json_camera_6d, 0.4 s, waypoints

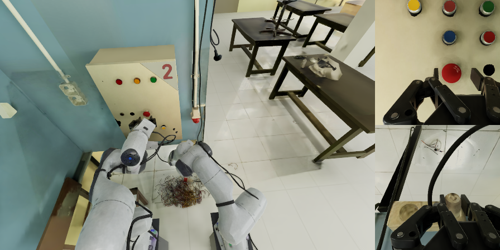R -23 238 1456, 0 16 99, -100 10 -2, 32. L -236 -37 842, -7 -47 88, -100 9 -4, 59. Camera 1890, -3 -67 -75
{"right": {"position": [-0.023, 0.238, 1.456], "rotation": [0.097, 0.982, -0.161, -0.995, 0.096, -0.016], "gripper": 0.032}, "left": {"position": [-0.236, -0.037, 0.842], "rotation": [0.061, 0.881, 0.470, -0.995, 0.088, -0.036], "gripper": 0.059}}

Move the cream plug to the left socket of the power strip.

{"right": {"position": [-0.041, 0.232, 1.462], "rotation": [0.088, 0.986, -0.143, -0.996, 0.085, -0.029], "gripper": 0.000}, "left": {"position": [-0.236, -0.037, 0.842], "rotation": [0.060, 0.881, 0.470, -0.996, 0.087, -0.036], "gripper": 0.058}}
